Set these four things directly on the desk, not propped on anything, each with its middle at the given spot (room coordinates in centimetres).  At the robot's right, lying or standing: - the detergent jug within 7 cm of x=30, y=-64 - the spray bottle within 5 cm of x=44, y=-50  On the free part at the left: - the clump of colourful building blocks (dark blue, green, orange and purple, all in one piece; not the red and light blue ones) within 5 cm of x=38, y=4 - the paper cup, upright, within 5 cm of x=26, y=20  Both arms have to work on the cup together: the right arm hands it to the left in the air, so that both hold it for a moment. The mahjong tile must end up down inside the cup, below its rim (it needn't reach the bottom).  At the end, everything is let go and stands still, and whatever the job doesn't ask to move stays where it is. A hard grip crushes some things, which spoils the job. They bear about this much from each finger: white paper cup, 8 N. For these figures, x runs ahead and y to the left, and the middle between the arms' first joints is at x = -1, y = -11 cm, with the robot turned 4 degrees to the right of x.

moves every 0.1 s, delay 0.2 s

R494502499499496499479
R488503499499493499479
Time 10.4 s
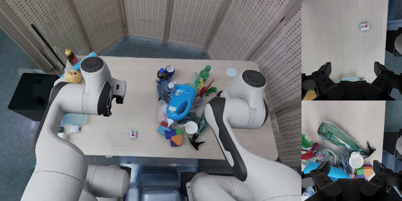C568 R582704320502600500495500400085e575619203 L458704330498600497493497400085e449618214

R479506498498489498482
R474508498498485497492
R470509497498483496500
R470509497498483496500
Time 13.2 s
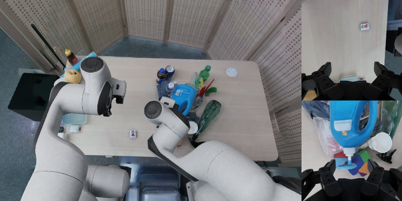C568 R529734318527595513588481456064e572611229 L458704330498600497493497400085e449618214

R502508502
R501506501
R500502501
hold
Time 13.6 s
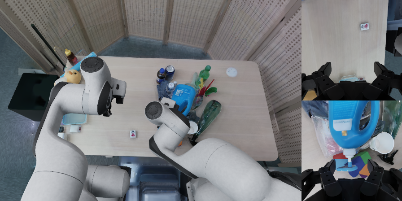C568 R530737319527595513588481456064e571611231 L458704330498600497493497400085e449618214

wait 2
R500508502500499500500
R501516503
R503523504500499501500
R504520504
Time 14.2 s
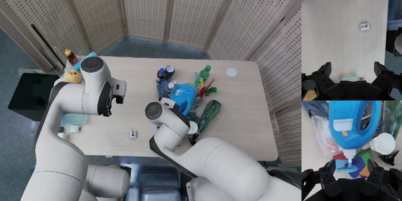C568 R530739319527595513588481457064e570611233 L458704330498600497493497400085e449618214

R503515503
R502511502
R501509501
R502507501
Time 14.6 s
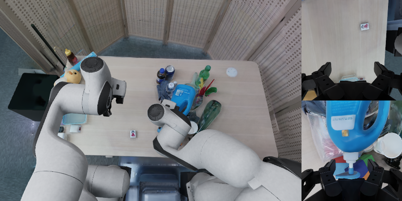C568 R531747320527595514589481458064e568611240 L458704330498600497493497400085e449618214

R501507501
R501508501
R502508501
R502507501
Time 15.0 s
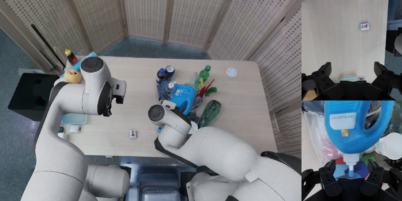C568 R532750321527595514589481458064e568611243 L458704330498600497493497400085e449618214

R501504501
R500502501
R500501500500499500460
R500501500500499500460
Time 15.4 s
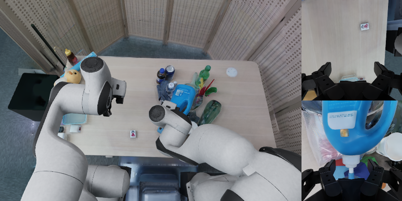C568 R533752321527595514589481458064e567611245 L458704330498600497493497400085e449618214

R500501500500500500460
R500501500500500500460
R500500500500500500460
R499500500500500500468
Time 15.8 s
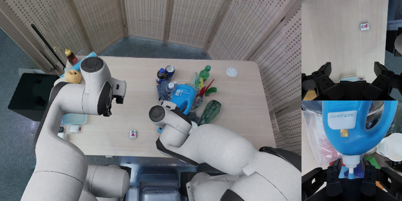C568 R533752321527595514589481458037e567611245 L458704330498600497493497400085e449618214

R500500500500500500468
R500489500500500500468
R500479500
R501466500
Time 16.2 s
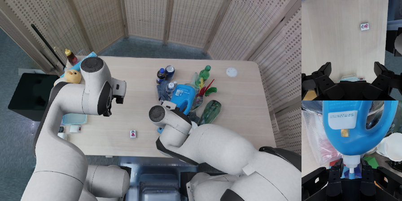C568 R533752321526595514589481458032e568611244 L458704330498600497493497400085e449618214

R503463498
R509458497499500502490
R515454496499500503490
R522451494500499504490
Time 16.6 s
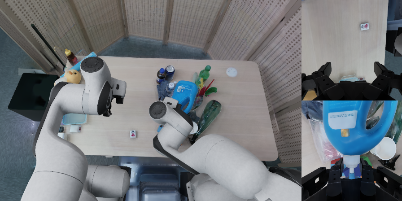C568 R534738321526595514589482458032e571611231 L458704330498600497493497400085e449618214

R526453492500499504490
R529468492499499505490
R530480494499498505490
R530488494500498505490
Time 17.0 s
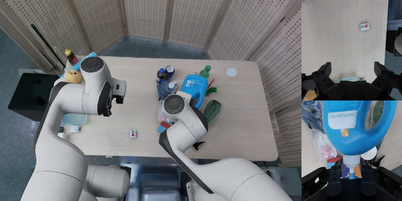C568 R543719320521597515590487458032e580615212 L458704330498600497493497400085e449618214

R518491495500499503490
R520494496500499504490
R526498496500499505490
R538498495500499507490
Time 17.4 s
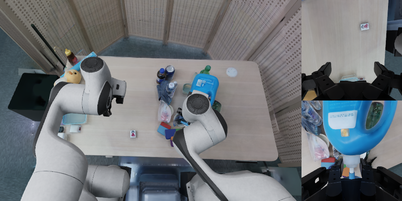C568 R553714318515598515591492460032e587621200 L458704330498600497493497400085e449618214

R524497496501499504490
R520500496500499504490
R525501497500499504490
R537500496500499506490
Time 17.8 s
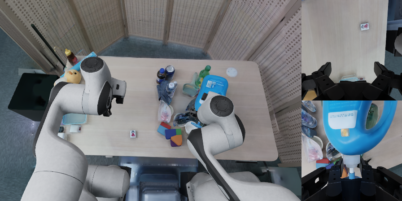C568 R565713316508598516592499460032e590626192 L458704330498600497493497400085e449618214

R523499496500498504490
R520499496500498504490
R526500496500499505490
R537500495501499507490
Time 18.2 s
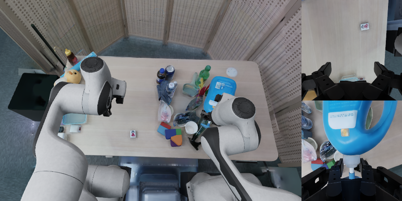C568 R576713315502599516592504461032e590630187 L458704330498600497493497400085e449618214

R523500496501499504490
R519500497500499503490
R524500496500499505490e507505497
R537500496500499507490e506505496
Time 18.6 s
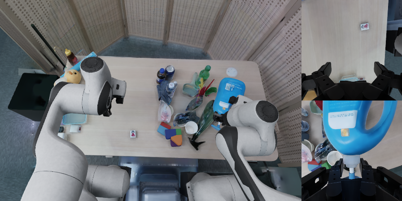C568 R588713313496598517592511461032e590634183 L458704330498600497493497400085e449618214

R523499497500498504490
R518500497500499503490
R524502497500499505490
R537503495500499507490
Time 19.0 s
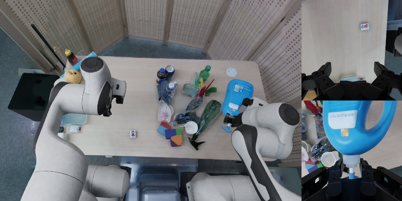C568 R599713311489598518591517462032e591635182 L458704330498600497493497400085e449618214

R524501497500499504490
R518505497500499503490
R522510496500499505490
R535512494501499507490
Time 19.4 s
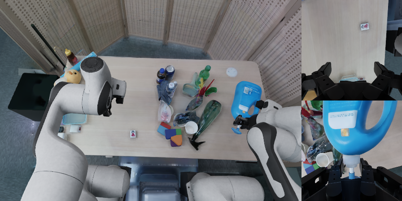C568 R610714309483597518590523462032e591634183 L458704330498600497493497400085e449618214

R522506497501499504490
R515510497500499503490
R516518495500499503490
R527525493501499505490e515497509
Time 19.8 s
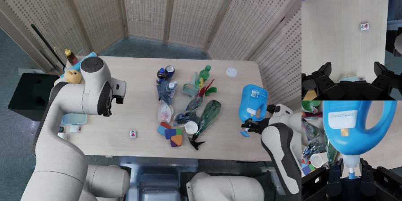C568 R621718307477595519588529463032e593632186 L458704330498600497493497400085e449618214

R517514496501499503490e513501504
R509516497500499503490
R508524495
R514534492501499503490
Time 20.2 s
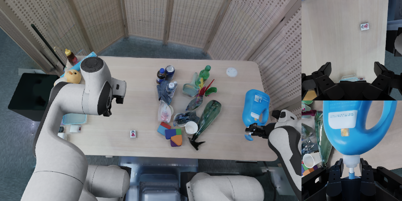C568 R629726304472594519587533463032e597631189 L458704330498600497493497400085e449618214

R507521496
R505519498
R508525495500499501490
R511536492500500503490
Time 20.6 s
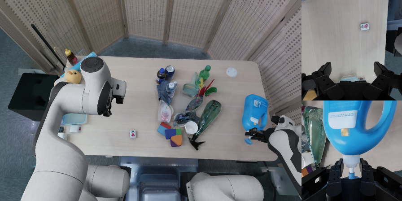C568 R633736301470593519586535464032e600629193 L458704330498600497493497400085e449618214

R506523497
R502518501
R501519500
R501525498
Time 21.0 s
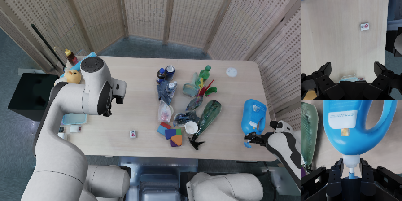C568 R637746298468593519585537463032e605627198 L458704330498600497493497400085e449618214

R501519500
R500514501e513504505
R500508500e509505500
R499507501
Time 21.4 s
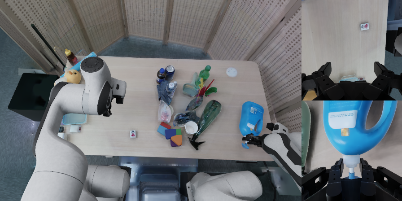C568 R637754298468593519585537463032e609626203 L458704330498600497493497400085e449618214

R498507502
R498509502
R499508501
R499508500
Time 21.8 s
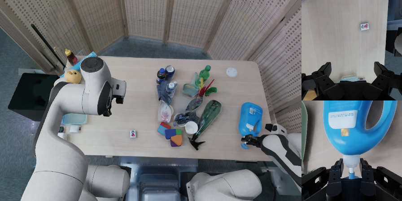C568 R637757298468593519585537463032e612627204 L458704330498600497493497400085e449618214

R499508500
R499506501
R499503501
hold
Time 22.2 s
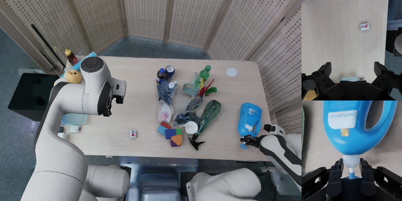C568 R638760298468593519585537463032e614627206 L458704330498600497493497400085e449618214

R498501499
R498501499
R498501499
hold
R499500500500499501532
R499500500500499501532
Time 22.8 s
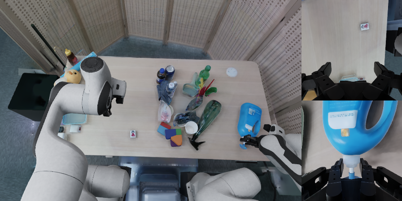C568 R637760298468593519585537464032e615627206 L458704330498600497493497400085e449618214

R500500501500500501532
R501499501501500500525
R500499501501500500516
R500500500500500500507
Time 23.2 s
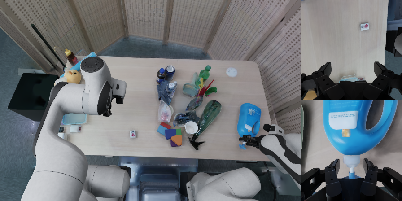C568 R637761298467592519585538464053e615627206 L458704330498600497493497400085e449618214

hold
hold
R503490498
R507480496
R506464497500501499521
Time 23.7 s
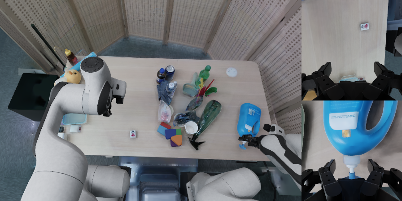C568 R637760298467592519585538464064e614628205 L458704330498600497493497400085e449618214

R501455500499502498521
R485467509497503496518
R473485516497503495509
R466496520497503495500
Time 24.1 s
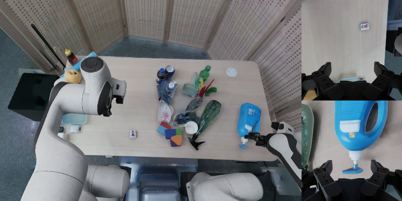C568 R639746297470594519586535462080e606627198 L458704330498600497493497400085e449618214

R483496511498502497500
R486494510498502497500
R479495513498503496500
R468494520497503495500
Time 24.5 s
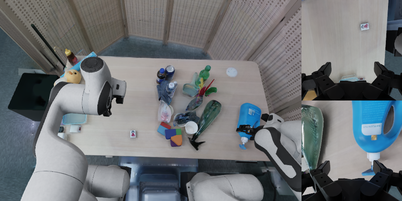C568 R629743304476596516586529458085e602624200 L458704330498600497493497400085e449618214

R480498513497502497500
R485497512497503497500
R479495515498504496500e502495511
R468494520497503494500e501493516
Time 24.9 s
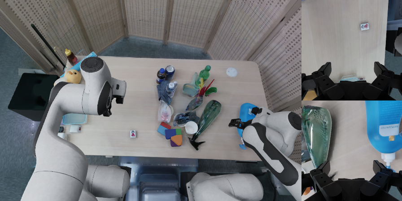C568 R619741310481597513586522454085e601622204 L458704330498600497493497400085e449618214

R480498513498502497500
R485500512498502497500
R480501515497503496500
R467502521496503494500
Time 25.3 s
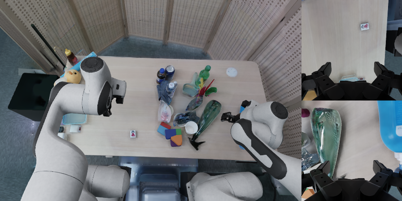C568 R610739317487599510585516450085e601619210 L458704330498600497493497400085e449618214

R479501516497502497500
R487503512498502498500
R489504510498503498500
R481507512497502497500
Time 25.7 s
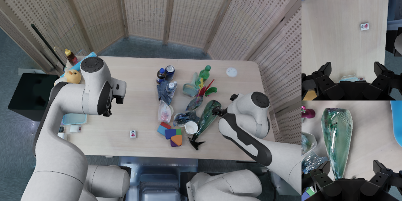C568 R600740323493600505584508447085e599615221 L458704330498600497493497400085e449618214

R483506512498501497500
R491503508499501498500
R496501504
R495502504499501500500
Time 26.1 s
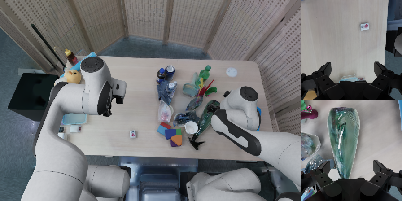C568 R594742328497600502583503445085e596613229 L458704330498600497493497400085e449618214

R494503505
R493504505499501499500
R494503505
R495503504499501499500
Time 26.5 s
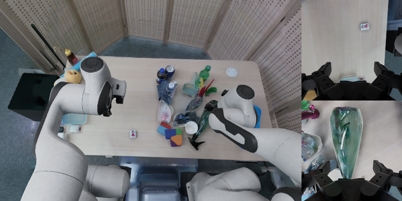C568 R592743329498600501583502444085e595613232 L458704330498600497493497400085e449618214

R494503505
R496502503
R498500502
hold
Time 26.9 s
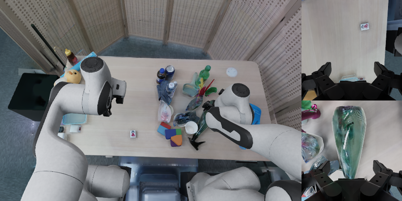C568 R590745330499600500582501443085e593612236 L458704330498600497493497400085e449618214

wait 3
R498508501500501499500
R497517502
R496529502
R497532502
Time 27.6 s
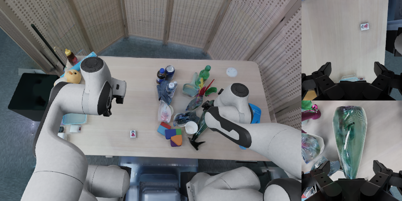C568 R590746331500600500582500442085e592612238 L458704330498600497493497400085e449618214

R500521501
R500516501
R499514501
R500518500
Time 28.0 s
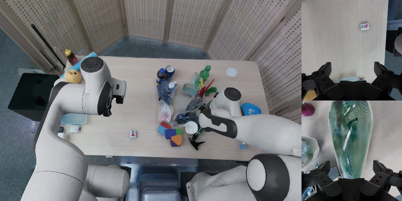C568 R589757331500600500582500442085e586612251 L458704330498600497493497400085e449618214

R500515501
R500508501
R501506500
R500507500
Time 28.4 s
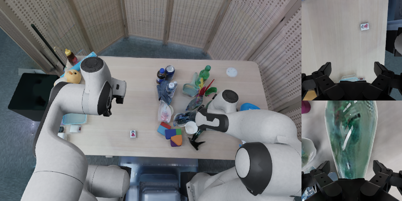C568 R589762331500600500582500442085e581613258 L458704330498600497493497400085e449618214

R500509500
R500509501
R500508501
R500505501
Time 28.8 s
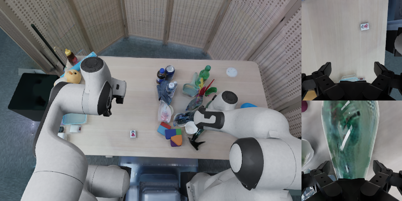C568 R589765331500600500582500442085e579613261 L458704330498600497493497400085e449618214

R500502501
R500500501500500500460
R500500501500500500460
R500501500500500500460
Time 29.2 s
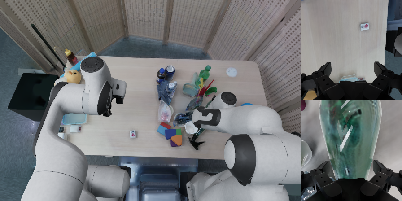C568 R589767331500600500582500442083e576614263 L458704330498600497493497400085e449618214

R500501500500500500460
R500501500500500500460
R500501499500500500460
R500501499500500500460
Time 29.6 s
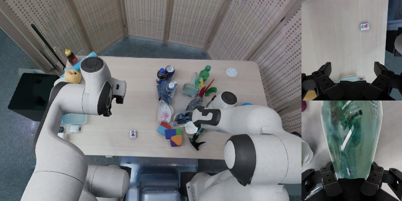C568 R589767331500600500582500442061e576614263 L458704330498600497493497400085e449618214

R506493495500500500460
R512486491
R524482492
R531483497
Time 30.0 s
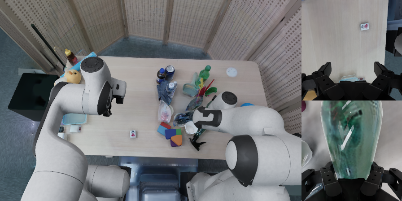C568 R590765330500600500582500442061e578614261 L458704330498600497493497400085e449618214

R525490501
R516495513
R514500525
R520501533
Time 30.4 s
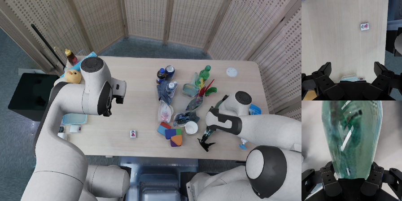C568 R601759329499600501581501442061e586612254 L458704330498600497493497400085e449618214

R514501522
R512500519
R515500523
R521501532
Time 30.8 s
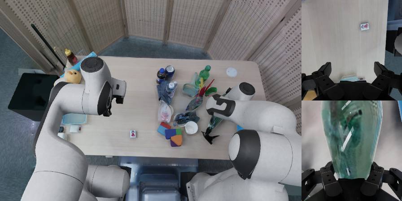C568 R608759340500600500581500442061e579615265 L458704330498600497493497400085e449618214

R512501523
R510503518
R512504517
R514506520
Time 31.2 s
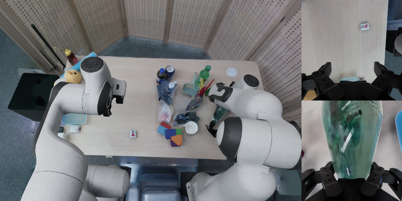C568 R614760349500600500582500442060e575618274 L458704330498600497493497400085e449618214

R509505517
R505503513
R504501507
R502504503
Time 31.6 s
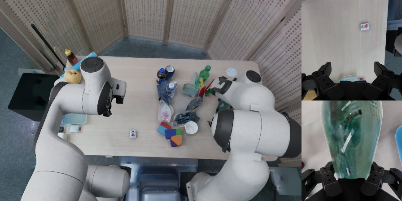C568 R619762356500600500582500442060e573622281 L458704330498600497493497400085e449618214

R500507501
R501509502
R502508503
R501507503
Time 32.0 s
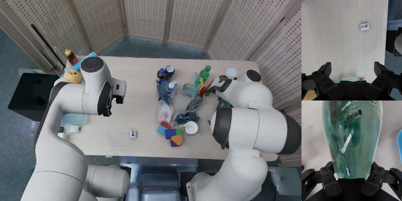C568 R620764357500600500582500442060e573624283 L458704330498600497493497400085e449618214

R501507503
R502505502
R502502502
hold
